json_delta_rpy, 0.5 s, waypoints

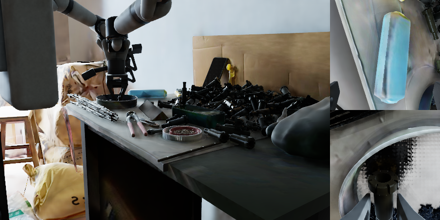R 298 192 24, 0 0 -100, 40 92 0, 25. L 471 383 88, 30 -68 -67, -34 -73 59, 89. Camera -178 -750 210, 57 80 -20, 82 -58 0

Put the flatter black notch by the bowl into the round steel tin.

{"right": {"position": {"x": -2.3, "y": -6.3, "z": 31.3}, "rotation": {"roll": 0.1, "pitch": -0.5, "yaw": 0.6}, "grip": 0.34}}
